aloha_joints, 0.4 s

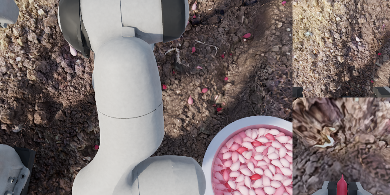R joints 14 45 -4 -144 -1 194 -16, 403 -148 32, 9 -2 -100, 95 -30 10, 11. L joints -1 -38 0 -160 0 121 45, 326 205 419, -2 0 -100, -1 -100 0, 78. Camera -9 -225 1161, 26 3 -96, 13 -99 0
[-0.017, -0.658, 0.003, -2.785, -0.002, 2.107, 0.779, 1.00, 0.238, 0.794, -0.062, -2.515, -0.012, 3.394, -0.275, 0.14]

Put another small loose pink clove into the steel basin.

[-0.017, -0.658, 0.003, -2.785, -0.002, 2.107, 0.779, 1.00, 0.240, 0.729, -0.068, -2.556, -0.014, 3.362, -0.277, 0.09]
